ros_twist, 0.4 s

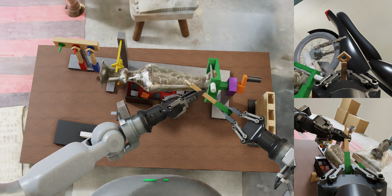R 390 -178 424, 66 69 -30, 74 -56 37, 15. L 426 -108 467, 47 -87 12, -56 -19 81, 11. Camera 135 35 1289, 31 1 -95, 4 -100 0

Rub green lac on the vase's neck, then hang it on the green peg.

right_twist: {linear: {x: 0.000, y: 0.001, z: 0.001}, angular: {x: 0.00, y: 0.00, z: 0.00}}
right_gripper: {position: 0.044}
left_twist: {linear: {x: 0.000, y: -0.001, z: 0.001}, angular: {x: -0.01, y: 0.00, z: 0.01}}
left_gripper: {position: 0.000}
